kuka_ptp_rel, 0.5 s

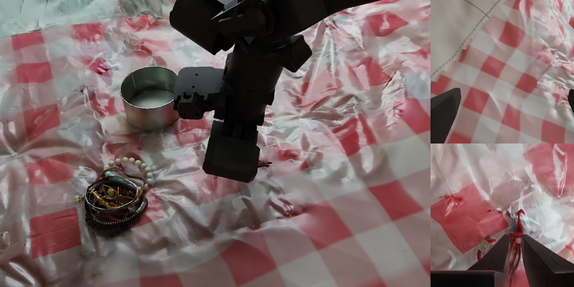R joints 13 108 75 -45 0 -27, 376 -221 45, 19 5 -98, 64 -76 8, 10. L joints -1 70 75 -44 -1 -1, 353 309 293, 78 1 -63, 1 -100 0, 86. Camera 125 16 465, 48 -41 -78, -64 -76 0

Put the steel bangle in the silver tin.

R: PTP_REL {A1 5.14, A2 8.57, A3 14.01, A4 -5.71, A5 -0.04, A6 13.70}
R: GRIP(11.8)
